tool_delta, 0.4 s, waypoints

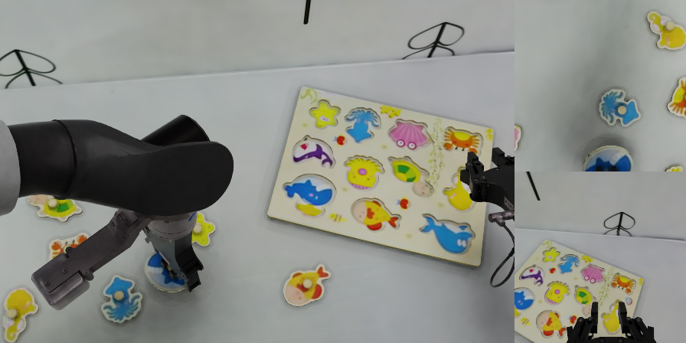R 278 689 347, -14 58 80, 98 -1 18, 25. L -110 797 250, -11 99 -10, -66 0 75, 11. Camera 847, 0 90 44, 100 0 0

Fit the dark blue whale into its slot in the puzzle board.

R500500500500500500499 L500504498499500500489
